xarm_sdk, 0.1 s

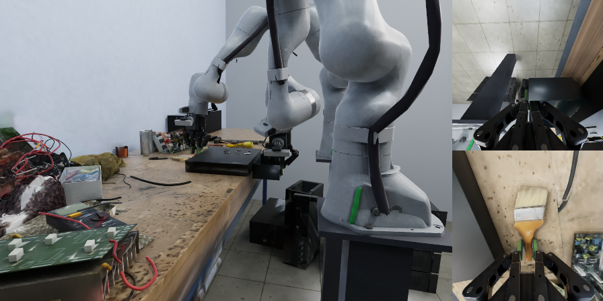R 592 -229 16, 3 13 -99, 98 -21 0, 26. L 202 -81 -2, -1 -30 -96, 100 3 -2, 3. Camera 98 987 275, 27 -94 -19, -96 -28 0
right.set_servo_cartesian([591.5, -228.8, 16.4, 179.8, -8.0, 78.2])
right.set_gripper_position(252)
left.set_servo_cartesian([201.7, -81.3, -1.7, -178.6, 17.2, 92.2])
left.set_gripper_position(28)

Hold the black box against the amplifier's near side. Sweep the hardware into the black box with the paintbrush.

right.set_servo_cartesian([591.0, -228.6, 29.3, 180.0, -7.8, 78.2])
right.set_gripper_position(2)
left.set_servo_cartesian([206.5, -84.3, 0.0, -179.0, 17.7, 92.2])
left.set_gripper_position(0)
